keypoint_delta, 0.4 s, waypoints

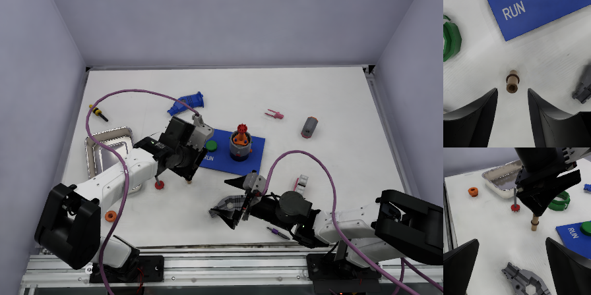R 6 813 314, -91 0 41, 41 0 91, 85. L -96 876 427, 29 86 42, 82 -1 -57, 38. Camera 969, 0 87 50, 100 -1 0

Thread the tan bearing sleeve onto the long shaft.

R500500500498500496502500505 L497526499494501501501501495
